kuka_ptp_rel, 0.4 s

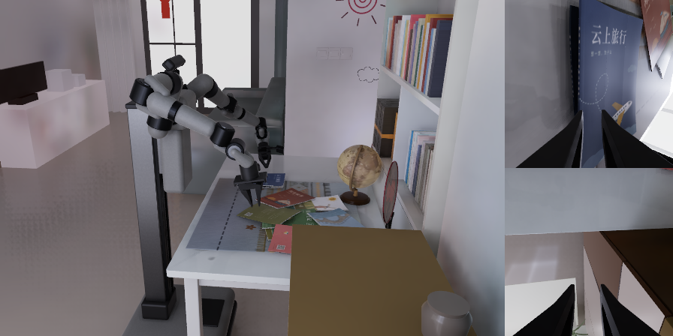R joints -73 90 -79 -95 2 -6 -56, 357 -466 252, 17 0 -99, 99 -1 17, 21. L joints -31 53 -30 -33 33 39 -92, 340 456 51, 18 -77 -61, -2 -62 78, 16. Camera 461 -1761 845, -8 94 -34, 100 9 0

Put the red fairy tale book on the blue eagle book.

R: GRIP(22.1)
L: PTP_REL {A1 -3.41, A2 7.12, A3 -5.46, A4 -6.21, A5 5.12, A6 3.07, A7 -1.80}
L: GRIP(22.8)
